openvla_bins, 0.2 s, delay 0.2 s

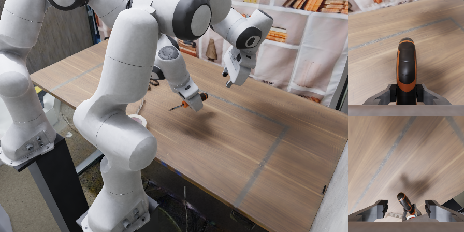R 215 -151 1154, -36 71 60, 6 66 -75, 62. L 62 -57 1201, 29 58 76, 52 57 -64, 30. Camera 845, 1 -75 -66

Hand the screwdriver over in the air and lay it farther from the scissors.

117 125 126 128 128 128 206 121 120 126 128 147 144 64
